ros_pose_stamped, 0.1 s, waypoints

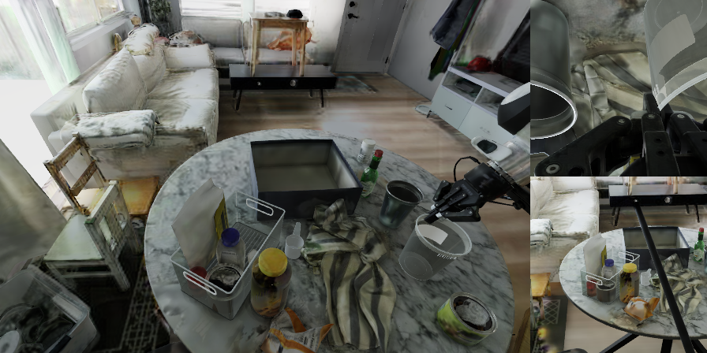R 420 -171 136, 33 42 -85, -71 71 7, 5. Camera 370 431 585, 58 -53 -62, -65 -76 5
pose: {position: {x: 0.4199, y: -0.1711, z: 0.1365}, orientation: {x: -0.359, y: 0.891, z: 0.135, w: 0.242}}
gripper: {position: 0.0053}

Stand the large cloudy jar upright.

pose: {position: {x: 0.4202, y: -0.1710, z: 0.1358}, orientation: {x: -0.360, y: 0.892, z: 0.136, w: 0.238}}
gripper: {position: 0.0397}
